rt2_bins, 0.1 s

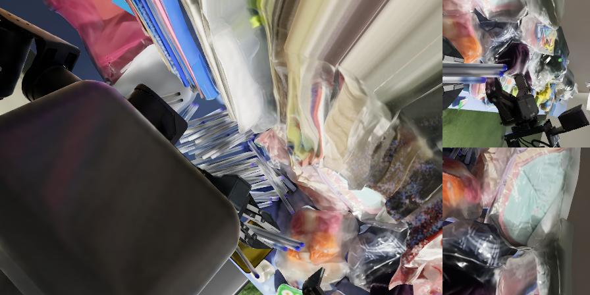R 223 -307 160, 80 21 -57, 25 -97 0, 106. L 173 -137 205, 19 -89 -41, -95 -27 16, 24. Camera 138 -60 929, 12 12 -98, 71 -71 0

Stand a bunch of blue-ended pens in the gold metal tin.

0 128 128 128 128 128 128 0 124 123 130 120 122 119 255
